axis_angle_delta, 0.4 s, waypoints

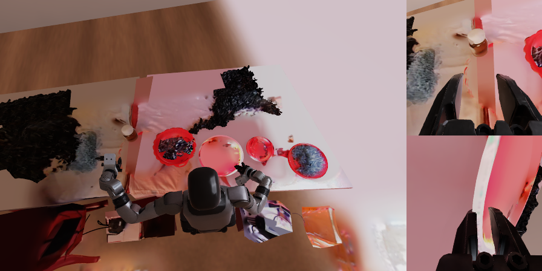R 225 -196 16, 57 52 -64, 45 45 77, 13. L 237 429 254, 86 5 -51, -7 -97 -21, 36. Camera -194 7 1223, 47 -2 -88, -7 -100 -2

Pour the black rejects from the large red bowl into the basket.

right position: -3.2 -2.8 3.0; rotation: -0.61 0.51 -0.60 0.5; gripper: 2.5
left position: -0.1 0.0 0.0; rotation: 0.00 -0.42 -0.91 0.2; gripper: 3.6
